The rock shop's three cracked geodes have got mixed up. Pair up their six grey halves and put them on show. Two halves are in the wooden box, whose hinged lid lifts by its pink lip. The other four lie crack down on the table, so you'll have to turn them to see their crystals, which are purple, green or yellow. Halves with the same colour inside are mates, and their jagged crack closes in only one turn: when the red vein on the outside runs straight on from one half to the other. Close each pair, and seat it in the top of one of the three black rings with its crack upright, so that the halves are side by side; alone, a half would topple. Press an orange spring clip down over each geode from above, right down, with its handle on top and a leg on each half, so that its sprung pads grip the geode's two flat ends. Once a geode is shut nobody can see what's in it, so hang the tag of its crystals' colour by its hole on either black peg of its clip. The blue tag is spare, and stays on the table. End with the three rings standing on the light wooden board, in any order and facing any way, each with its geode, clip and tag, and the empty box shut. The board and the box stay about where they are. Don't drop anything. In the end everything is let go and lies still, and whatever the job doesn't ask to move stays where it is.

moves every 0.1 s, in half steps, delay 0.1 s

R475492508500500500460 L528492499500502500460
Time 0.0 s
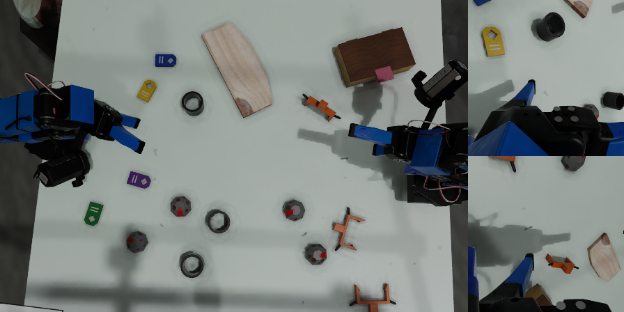C580 R557654280459590514589543485114 L464663290558582505429547553114

R449486517500496498460 L554486501500502502460
R455488514499496494460 L552488501500502502460
R474494506500496496461 L528494499500500502466
R484496505500498498473 L512498499500500502478
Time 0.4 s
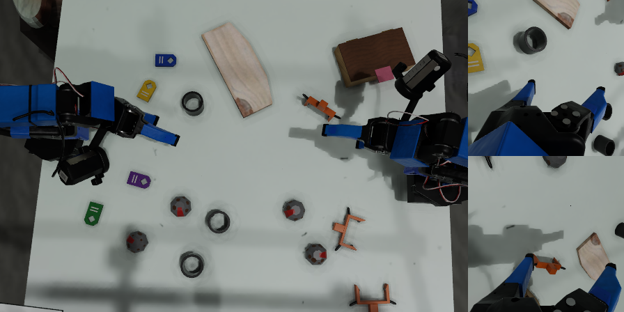C580 R549652282459590513589542485065 L473660291559581505430548553066

R501502516500512500487 L503506490496502500490
R518510526500528504500 L496512480492504499500
R525512534501536506500 L495512486468470501500
R527514534500534504500 L496510496446434505500
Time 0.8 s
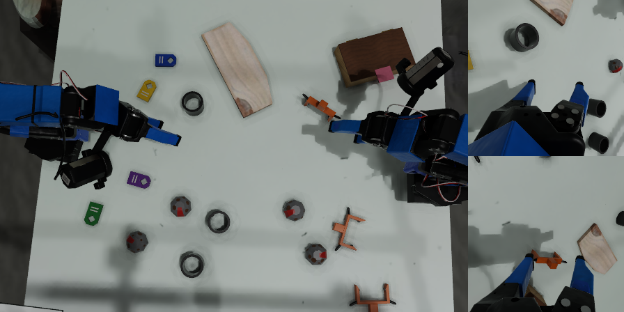C580 R550653286460590518586544475046 L474660288560580501429553547051

R525514536502536504500 L496506498442428505500
R527516536503536506500 L494508499442428505500
R529516536503536506500 L494508501442426505500
R525514536503536506500 L494508501442428507500
